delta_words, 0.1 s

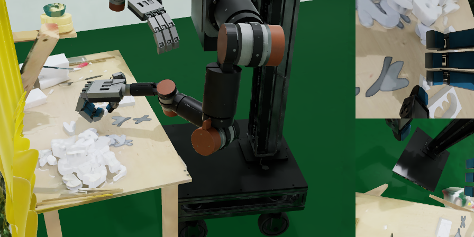R -73 959 2027, 3 99 14, -4 -13 99, 139, tips -101 -33 150, -163 -199 128, -133 -217 126, -103 -233 125. L -273 1087 1633, 2 100 -2, -93 1 -38, 5, tips -99 73 130, -83 89 116, -54 98 107, -28 111 96. Base. Camera 1107, 0 56 83, 100 0 0

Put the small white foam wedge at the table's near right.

R tipaway 0 open 2t500499500i500500500m501501501r501501501 L up 12 tipaway 0 close 1t500501500i500500500m500500500r500500500 B500500500
